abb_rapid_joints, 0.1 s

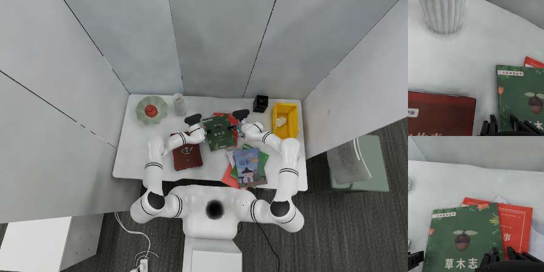R joints 65 93 -158 -52 -96 -32 209, 484 -105 63, 36 24 -90, 29 -95 -14, 19. L joints -63 -104 142 58 125 54 -260, 434 59 50, 30 -13 -94, 31 -92 23, 23. Camera 16 49 1310, 30 1 -95, 6 -100 0
T_ROB_R: MoveAbsJ [64.7,92.7,-158.3,-52.1,-96.3,-32.0,208.6], vmax, fine, tool0;
T_ROB_R: g_MoveTo 18.6;
T_ROB_L: MoveAbsJ [-62.9,-104.3,142.1,58.0,124.5,54.3,-260.3], vmax, fine, tool0;
T_ROB_L: g_MoveTo 22.9;

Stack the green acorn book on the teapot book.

T_ROB_R: MoveAbsJ [64.5,92.6,-158.3,-52.4,-96.2,-32.1,208.6], vmax, fine, tool0;
T_ROB_R: g_MoveTo 18.5;
T_ROB_L: MoveAbsJ [-63.1,-104.3,141.8,58.1,124.4,54.1,-260.2], vmax, fine, tool0;
T_ROB_L: g_MoveTo 24.3;
